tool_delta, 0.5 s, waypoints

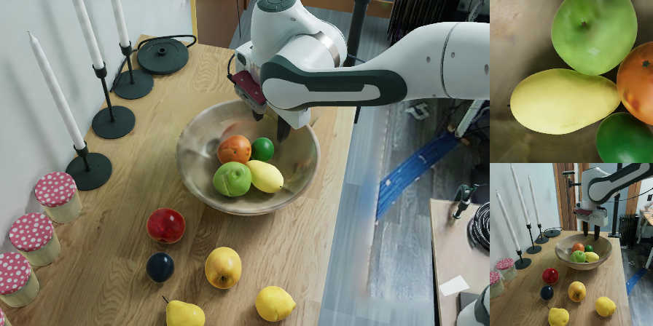R 52 939 795, 0 100 0, -62 0 79, 68. Camera 1087, 0 80 59, 100 0 0

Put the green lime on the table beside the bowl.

R480527499501499495499
